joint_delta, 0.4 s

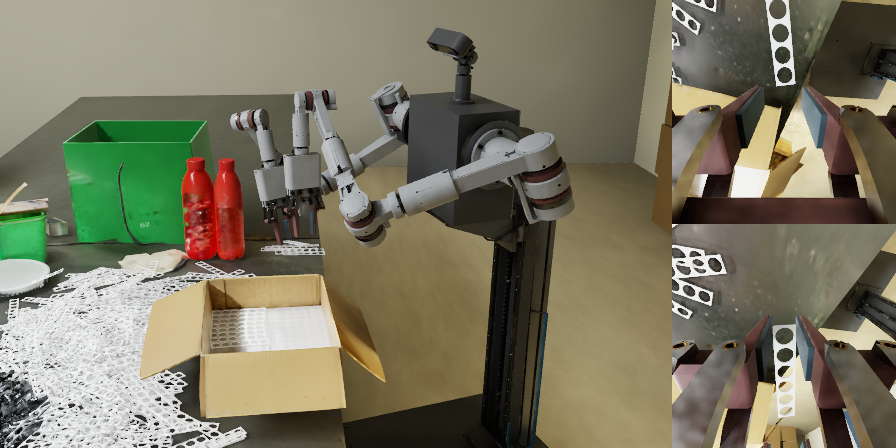R joints 153 -93 -103 -84 42 143 124, 430 -130 115, -10 22 -97, -98 -17 7, 21. L joints -155 -110 155 -85 -60 125 -6, 410 -12 176, 1 11 -99, -100 -6 -2, 35. Camera 941 1678 839, -32 -88 -34, -94 34 0

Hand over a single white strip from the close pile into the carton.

R512445511523470513587497
